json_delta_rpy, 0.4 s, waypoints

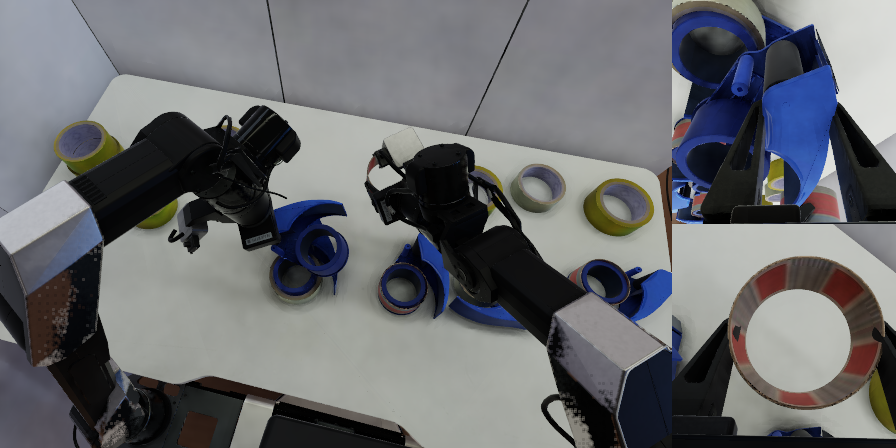R 424 -2 155, 70 45 -55, 62 -77 15, 78. L 311 164 131, 19 -13 -97, 88 47 11, 39. Camera 77 8 690, 41 10 -91, 23 -97 0

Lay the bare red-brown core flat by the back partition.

{"right": {"position": {"x": 74.8, "y": -16.4, "z": -64.1}, "rotation": {"roll": 1.8, "pitch": 6.0, "yaw": -6.3}, "grip": 0.39}, "left": {"position": {"x": 0.1, "y": -0.1, "z": 0.1}, "rotation": {"roll": 0.0, "pitch": -0.1, "yaw": 0.1}, "grip": 0.00}}
